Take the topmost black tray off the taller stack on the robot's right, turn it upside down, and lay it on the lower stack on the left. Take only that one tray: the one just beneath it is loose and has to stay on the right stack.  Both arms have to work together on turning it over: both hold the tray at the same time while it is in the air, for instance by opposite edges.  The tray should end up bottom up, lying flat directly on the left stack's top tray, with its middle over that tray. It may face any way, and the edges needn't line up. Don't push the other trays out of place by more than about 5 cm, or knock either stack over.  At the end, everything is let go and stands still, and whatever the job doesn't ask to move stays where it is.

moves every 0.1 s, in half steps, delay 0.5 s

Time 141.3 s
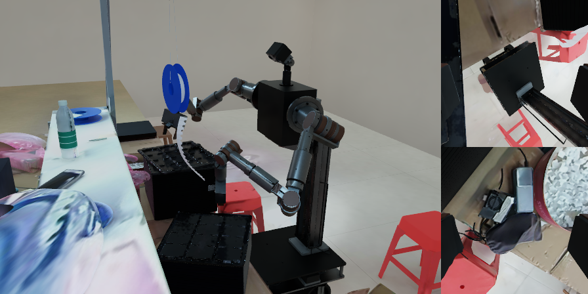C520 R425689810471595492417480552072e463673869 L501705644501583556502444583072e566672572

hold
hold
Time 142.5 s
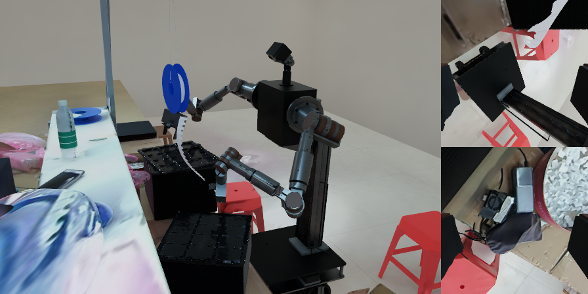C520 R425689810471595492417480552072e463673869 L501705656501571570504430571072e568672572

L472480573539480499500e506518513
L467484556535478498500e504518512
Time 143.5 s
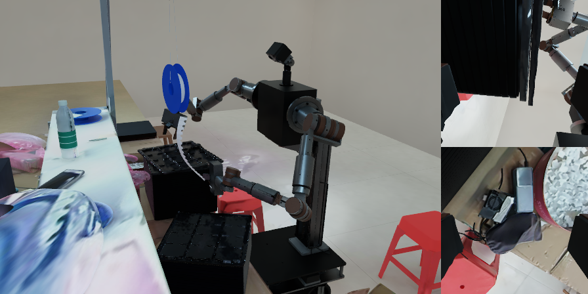C520 R425689810471595492417480552072e463673869 L487696691473516595496401516072e571680576

hold
R509502499489502490500 L498490506
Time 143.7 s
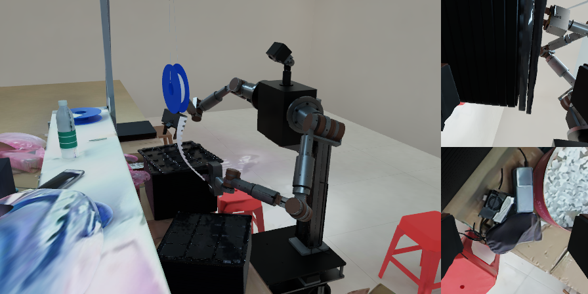C520 R425689810471595492417480552072e463673869 L486696692470514594495401514072e571681577

R515504499478506477500 L497480509
R517506500475508474500e514502533 L498476510
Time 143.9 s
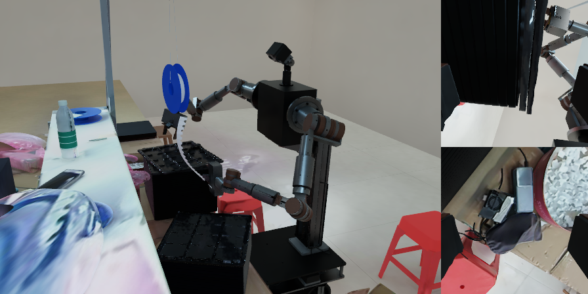C520 R425689810471595492417480552072e463673869 L486696692470514594495401514072e571681577

R518506498475506476500e516498540 L498478510
R519504500477506477500 L498478512
R519506500475508474500 L498478512
R520506499475506474500 L497478509501500503500
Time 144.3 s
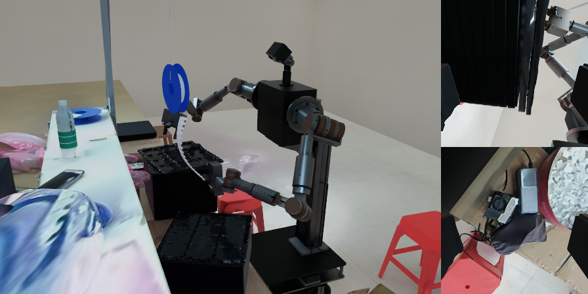C520 R426689809476596486417487554072e464673870 L486695693470514594494401513072e570680577

R520504499475506476500e523512523 L497478509
R518504498475506476500e525512526 L498478510
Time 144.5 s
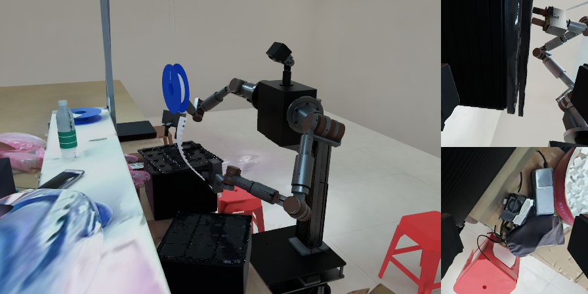C520 R428689809485596477418501557072e465674872 L486693694470514594494401513072e569679576

R518506502477506475500 L498478510
R518504498475508474500 L497478509
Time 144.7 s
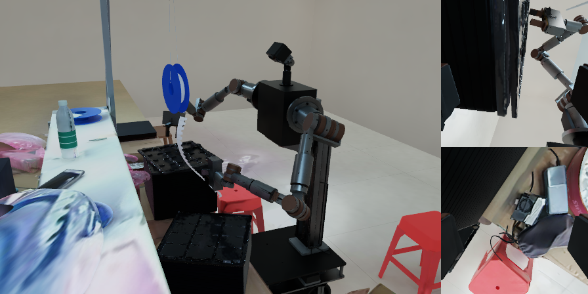C520 R430689809493595469420514559072e467675874 L486690696470514594494401513072e567677576

R518504498475508474500 L498478512
R518504498475506476500e527522508 L496486516
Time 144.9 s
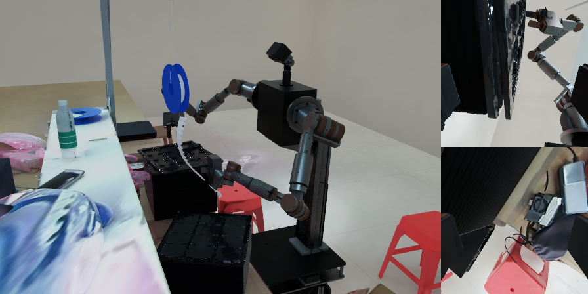C520 R432689808502591459423527558072e470678875 L485688696470514594495401513072e566676576

R518504498475506476500e529522508 L493496521
R519506500475506474500 L494500523
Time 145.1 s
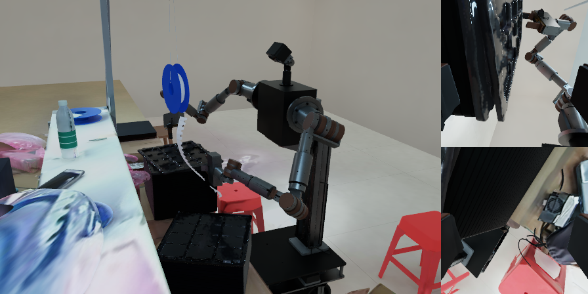C520 R434690808509587451428540557072e472680877 L485686698470513594495401512072e564675575

R518504498475506474500 L494500523
R518504498475506474500 L494500523
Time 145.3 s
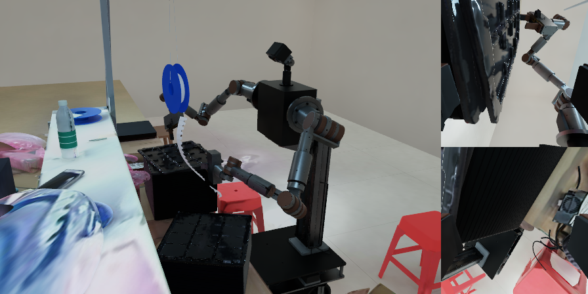C520 R435690808515580442434552554072e475683877 L485683699470513594495401512072e563673575

R518504498475506476500 L494498523e491516520
R516502497475508476500e533524497 L494498523e494520523
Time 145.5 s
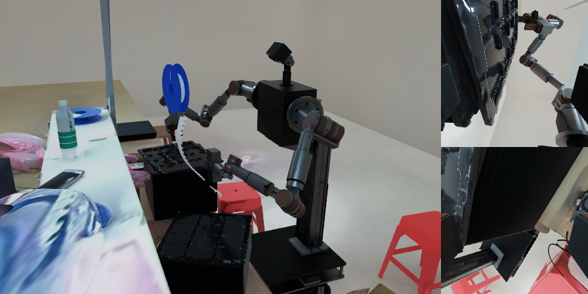C520 R437690808521572434440563550072e478685877 L484682700470514594495401513072e561672575

R516502497477506477500e532522499 L493498521
R511504500486502484500 L495500513
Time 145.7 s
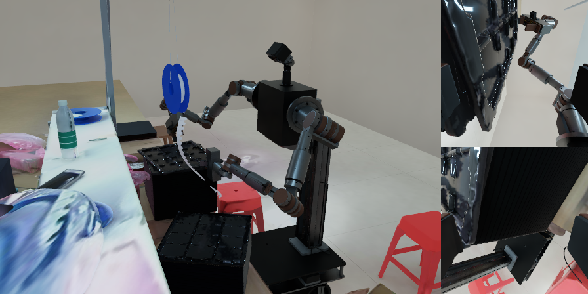C520 R439690808526563427448573545072e481688877 L483682703470514594495401513072e559671576

R509502499488504487500 L503498497
R511502500484504486500 L505496487e517516500
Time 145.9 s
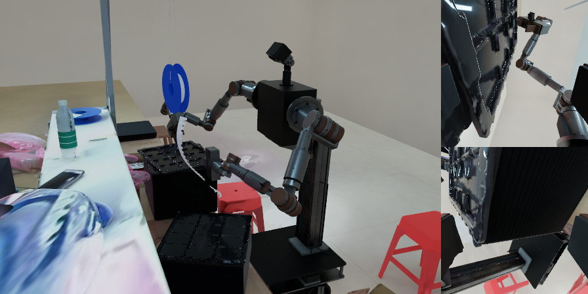C520 R441690807530553421457582538072e484691875 L482682705470514594495401513072e557672578

R511502500485504484500 L503496486e518520502
R506500500491502490500 L502498490
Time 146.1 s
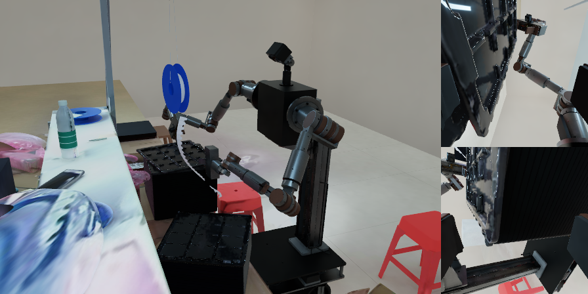C520 R443690807532542415465589531072e487694875 L482682708470514594495401513072e556673580

R504502499494502494500e512504507 L502494494
R504500499491502490500e514504507 L502490494
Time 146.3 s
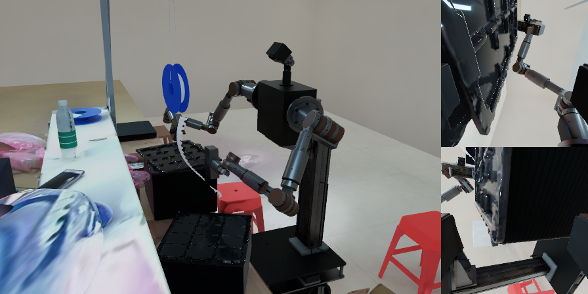C520 R443690807533536413471592526072e489696874 L481682709470513594495401513072e556674581

R506502500491502490500 L502490494
R506502500492502493500 L501490496
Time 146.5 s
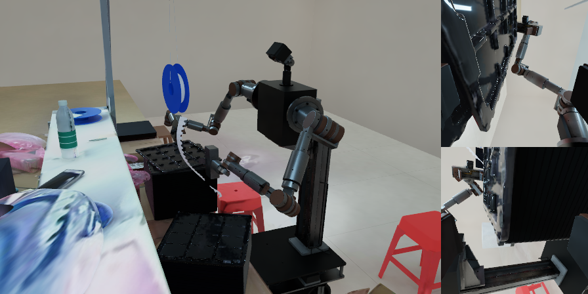C520 R444691807534529410477595521072e491697873 L482681707470514594495401513072e557675581

R506500500494502494500 L501490496e505508504
R504500499494502494500 L501492496e507510505
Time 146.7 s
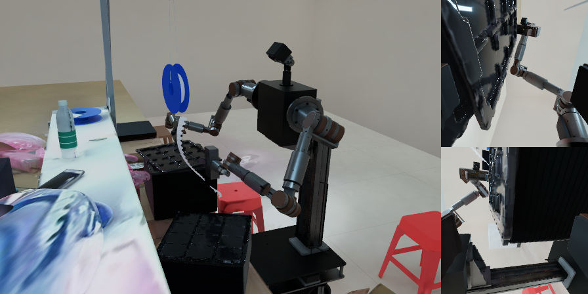C520 R445691807534524409480596518072e493698872 L482681706469513594495401513072e558676581

R503500499495502496500 L501494498
R503500499495502496500 L501496498
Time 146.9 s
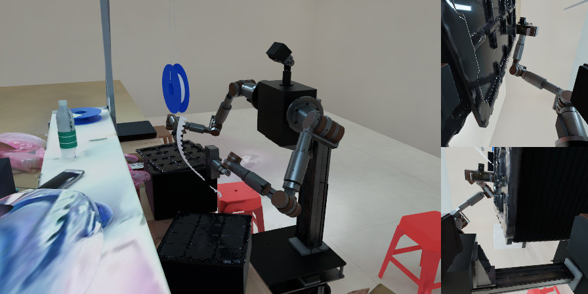C520 R446691807534520408483597515072e494699872 L482680706470513594495401512072e558675580

R504500499496500494500 L501496498
R502502501496500494500 L501494498
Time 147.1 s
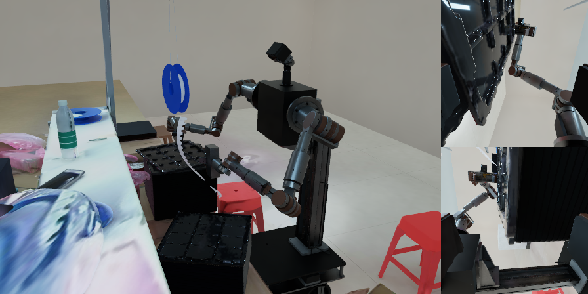C520 R446691807534517407486598512072e495700872 L482679705470514594495401513072e558675580

R502500501495502496500 L501494498
R503500499 L501496498
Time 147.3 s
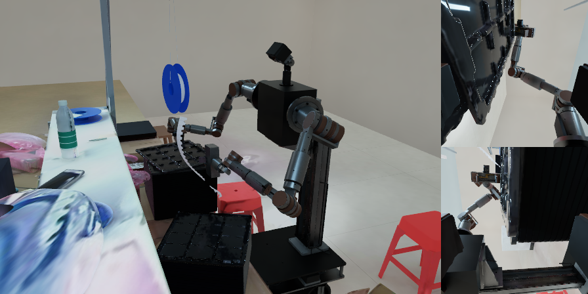C520 R447691807534514407488599510072e496700871 L482678704469514594495401513072e559675580

R503502499497500497500 L501496498
R502500501495500496500 L501496498
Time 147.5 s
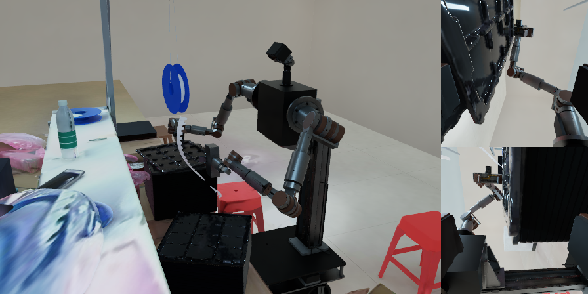C520 R447691807533512406490599509072e497701871 L482678704469513594495401513072e559675580

R502500501495502496500e508500507 L501496498
R503500499e507500509 L501496498
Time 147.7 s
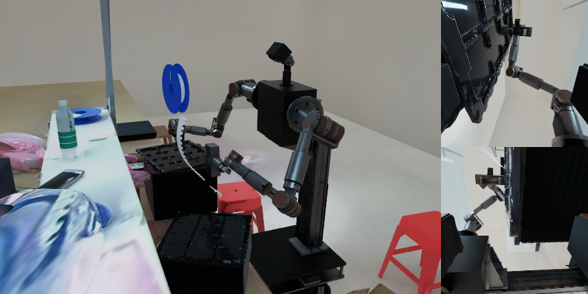C520 R447691807533509406492599507072e497701870 L483677705470513594495401512072e559675580

R504502499497500497500 L501494498
R502500501496500494500 L501494498e503506503
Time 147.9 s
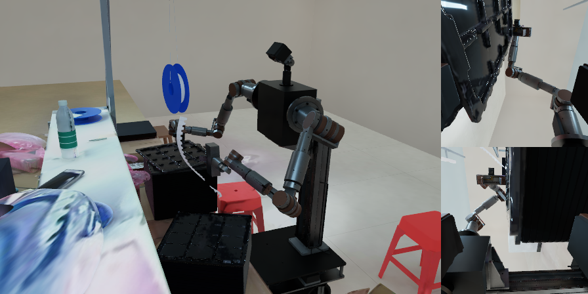C520 R447691807533508406493600506072e498702870 L483677704470513594495401512072e559675579

R502500501 L501496498e503508503
R503500499497502497500 L501496498
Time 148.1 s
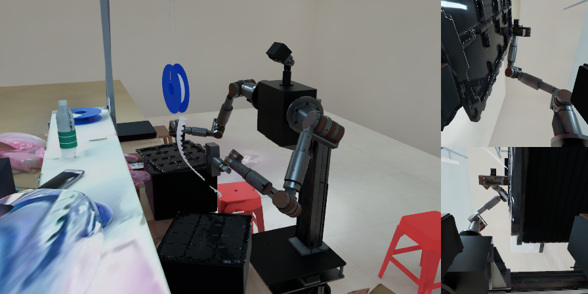C520 R448691807533505406495600504072e499702870 L483676704470513594495401512072e559675579

hold
hold
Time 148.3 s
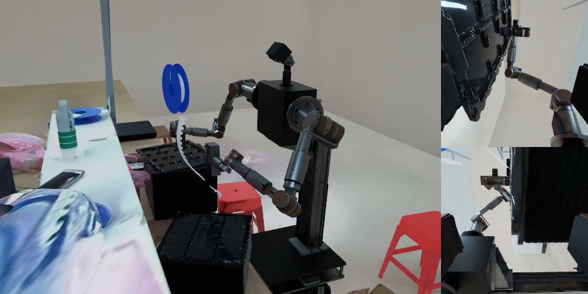C520 R448691807532504405496600503072e500702870 L483676704470513594495401512072e559675579

hold
hold
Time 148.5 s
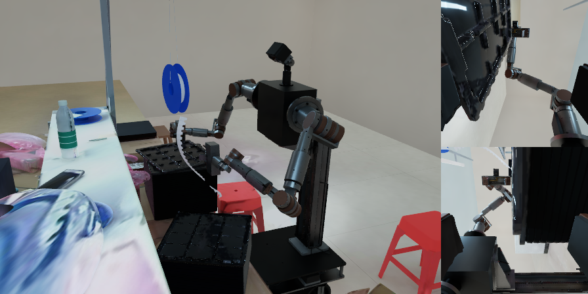C520 R448691807532502405497600502072e500702870 L483675703469514594495401513072e559674579

hold
R504500489500500500484
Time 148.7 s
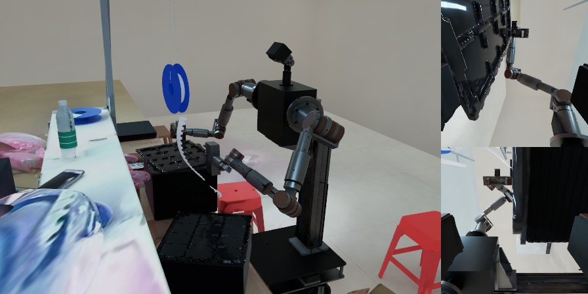C520 R448691807532501405499600501072e500703870 L483675703469514594495401513072e559675579

R508500477500500500484
R511500476498498499495
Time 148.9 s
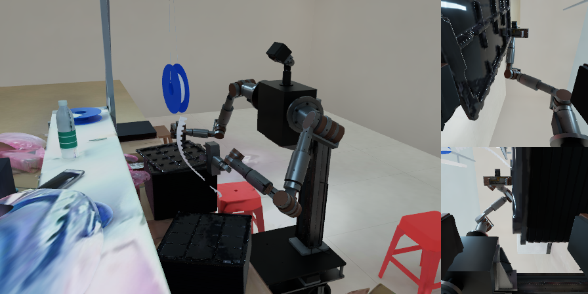C520 R449691807532501405499600500072e501703870 L483675703469514594495401513072e559675579

R511500474
R509500476
R507500479
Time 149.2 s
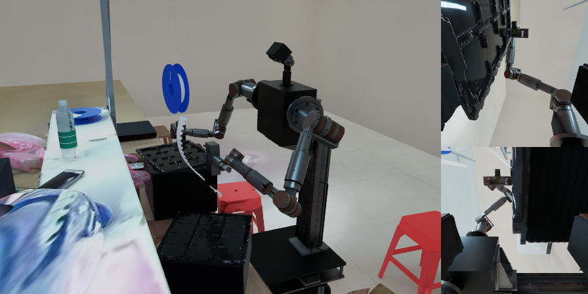C520 R449691807532501405499600500066e501703869 L483675703469514594495401513072e559675579

R507500479
R507500479
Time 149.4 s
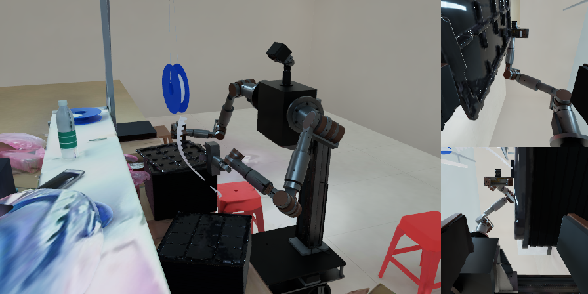C520 R450691804532500405499600500057e502704868 L483675703469514594495401513072e559675579

R506500483
R505500485
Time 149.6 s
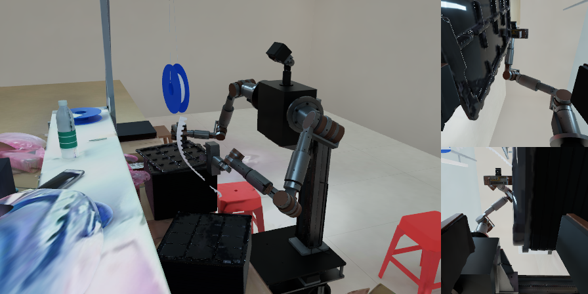C520 R451691802532500405499600499056e503705867 L483675703469514594495401513072e559675579

R507500486
R505500487
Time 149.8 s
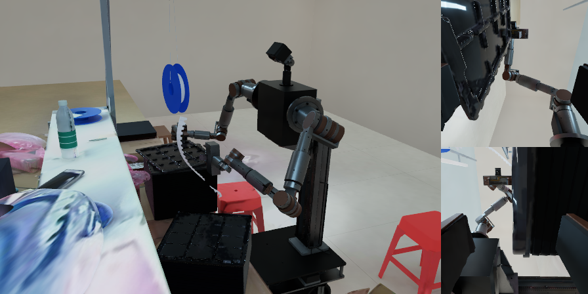C520 R452691799532500405499600499056e503705866 L483675703469514594495401513072e559675579

R503502491
R501500496500500500460
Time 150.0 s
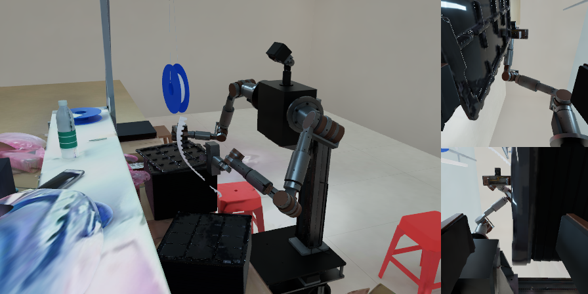C520 R452691797532500405499600499056e504706865 L483675703469514594495401513072e559675579

R500500500500500500460
R500500500500500500465
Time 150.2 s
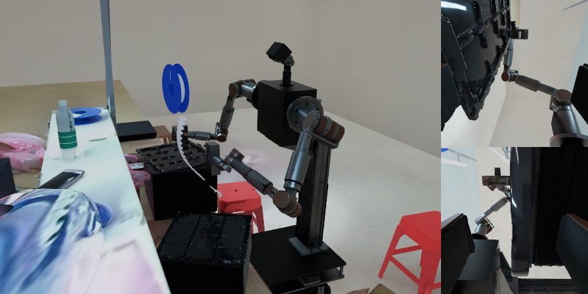C520 R453691796532500405499600499056e505706864 L483675703469514594495401513072e559675579

R500500500500500500480
R500500500500500500493
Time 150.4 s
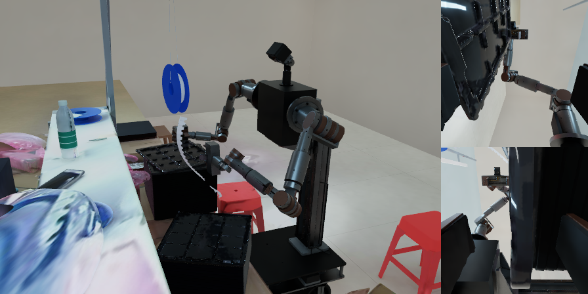C520 R453691794532499405499600499056e505707863 L483675703469514594495401513072e559675579

R500500500500500500493
R500500500501500498493
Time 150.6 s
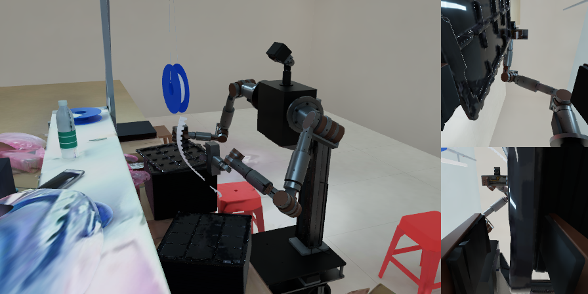C520 R454691794532499405499600499027e505707863 L483675703469514594495401513072e559675579

R500488500
R500476500
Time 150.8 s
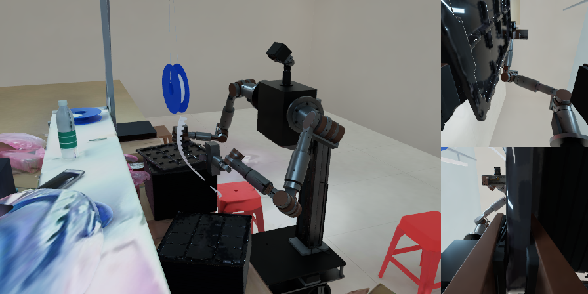C520 R454691794532499405498600499007e505707863 L483675703469514594495401513072e559675579

R500474500
R500474500
